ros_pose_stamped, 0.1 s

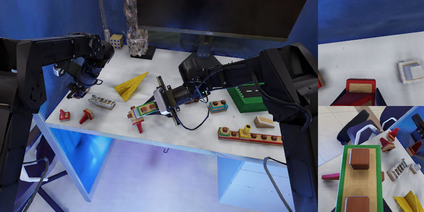R 396 33 69, -12 90 -43, 69 38 61, 31. L 489 289 53, 17 55 -82, 95 -32 -2, 31. Camera -57 8 536, 71 -2 -71, 0 -100 3
right_pose: {position: {x: 0.3963, y: 0.0327, z: 0.0686}, orientation: {x: -0.290, y: -0.794, z: -0.474, w: 0.246}}
right_gripper: {position: 0.0311}
left_pose: {position: {x: 0.4891, y: 0.2886, z: 0.0533}, orientation: {x: -0.776, y: -0.553, z: -0.241, w: 0.182}}
left_gripper: {position: 0.0308}

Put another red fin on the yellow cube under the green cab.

right_pose: {position: {x: 0.3962, y: 0.0325, z: 0.0687}, orientation: {x: -0.290, y: -0.794, z: -0.474, w: 0.247}}
right_gripper: {position: 0.0000}
left_pose: {position: {x: 0.4812, y: 0.2761, z: 0.0680}, orientation: {x: -0.821, y: -0.514, z: -0.193, w: 0.157}}
left_gripper: {position: 0.0000}
